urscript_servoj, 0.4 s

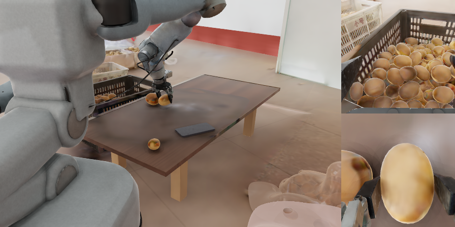R joints -144 -50 81 101 152 4 54, 534 -215 36, 39 -13 -91, -31 -95 0, 58. L joints 79 -77 -33 -115 -10 25 5, 538 225 113, 95 -12 -28, -13 -99 -3, 101. Camera -730 -544 514, 90 22 -39, 23 -97 0
servoj([-2.5054, -0.8811, 1.4123, 1.7648, 2.6505, 0.0685, 0.9351]) # right
rq_move(110) # right
servoj([1.3707, -1.3455, -0.5685, -2.0072, -0.1698, 0.4282, 0.0815]) # left
rq_move(0) # left

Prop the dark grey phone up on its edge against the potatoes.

servoj([-2.5679, -0.8752, 1.4666, 1.7271, 2.6059, 0.0491, 0.9494]) # right
rq_move(213) # right
